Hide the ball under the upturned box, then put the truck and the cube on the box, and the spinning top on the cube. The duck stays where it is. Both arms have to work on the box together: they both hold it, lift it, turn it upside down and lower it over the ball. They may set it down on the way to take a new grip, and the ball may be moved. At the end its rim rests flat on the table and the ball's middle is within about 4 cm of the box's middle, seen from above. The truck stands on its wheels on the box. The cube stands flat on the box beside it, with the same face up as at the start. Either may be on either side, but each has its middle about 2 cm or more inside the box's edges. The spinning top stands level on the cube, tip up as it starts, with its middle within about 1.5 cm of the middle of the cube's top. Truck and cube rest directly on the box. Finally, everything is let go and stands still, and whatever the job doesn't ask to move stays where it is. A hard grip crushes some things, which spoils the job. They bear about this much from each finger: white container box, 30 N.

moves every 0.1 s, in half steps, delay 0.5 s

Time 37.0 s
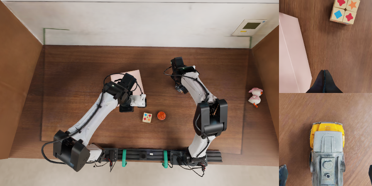C571 R568703333535591523554501416094 L487684295521598497501496400000

L465522548492494503500
L474530534492496501500
L482536523492496501500
L487540517492498501500
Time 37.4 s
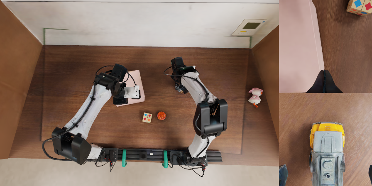C571 R568703333535591523554501416094 L480681304521598499505498400000

L491540517492498501500
L491538513492498501500
L491536509492498501500
L492538505490498501500
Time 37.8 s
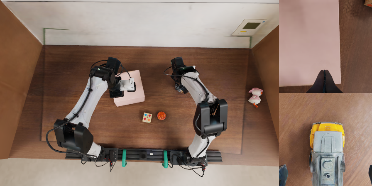C571 R568703333535591523554501416094 L475682312521598500511498401000

L494542498490500501500
L496546494488500501500
L493544490488500501500
L493544484486500503500
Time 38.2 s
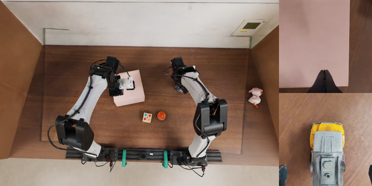C571 R568703333535591523554501416094 L473685315521598501512498401000

L493542484484500503500
L493540484484500503500
L493540484486500503500
L493538484486500503500
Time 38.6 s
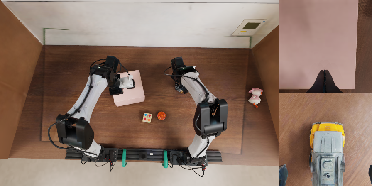C571 R568703333535591523554501416094 L474685318521598503513501401000

L493532486488500501500
L495520492492500501500
L498508496
hold
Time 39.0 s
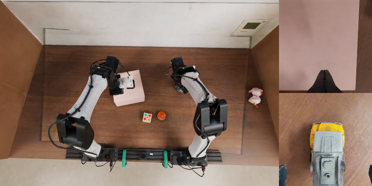C571 R568703333535591523554501416094 L473686318521598503513500401000

hold
hold
L509480487500508500540
L517458479500512500540
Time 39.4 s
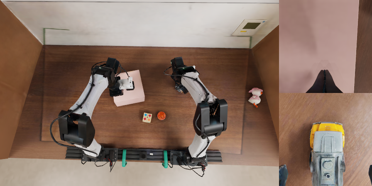C571 R568703333535591523554501416094 L473691316520598498514495401000

L538452465504518500540
L558448464512520497540
L571446455514522495540
L568458445512518497520
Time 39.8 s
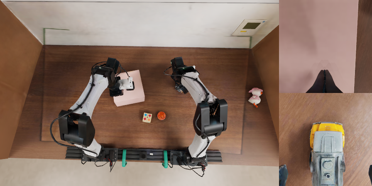C571 R568703333535591523554501416094 L473691316520598497513494401009

L566480437508514497505
L564494436506510500500
L564504442506508498500
L563508448508508497500
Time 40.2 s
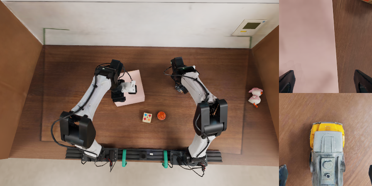C571 R568703333535591523554501416094 L477689309519598491505490401077

L561512448508508499500
L559520450508508499500
L557524456508508499500
L550524463508506499500
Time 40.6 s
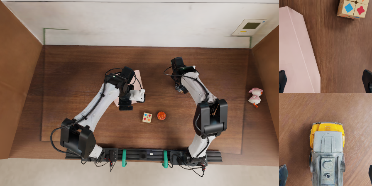C571 R568703333535591523554501416094 L488688299518598490494491401089

L534514476506502500500
L525520482506502502500
L521526491
L519530489504504504500
